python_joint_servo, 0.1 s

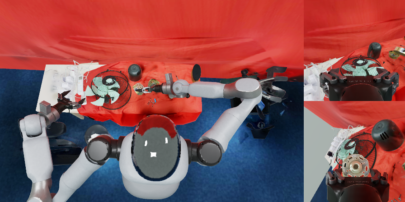R joints -155 -54 85 107 131 -6 -5, 401 108 160, 12 85 -52, 48 -51 -72, 77. L joints 142 -53 -112 -122 -53 34 51, 300 452 296, 75 -33 -57, -39 -92 1, 102. Camera -33 10 1287, 30 1 -95, 5 -100 0
right.servo_j([-2.712, -0.943, 1.489, 1.874, 2.278, -0.106, -0.095])
right.gripper.move(0.077)
left.servo_j([2.481, -0.922, -1.957, -2.134, -0.929, 0.591, 0.896])
left.gripper.move(0.102)

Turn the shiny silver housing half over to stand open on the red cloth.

right.servo_j([-2.767, -0.898, 1.510, 1.801, 2.303, -0.144, -0.286])
right.gripper.move(0.050)
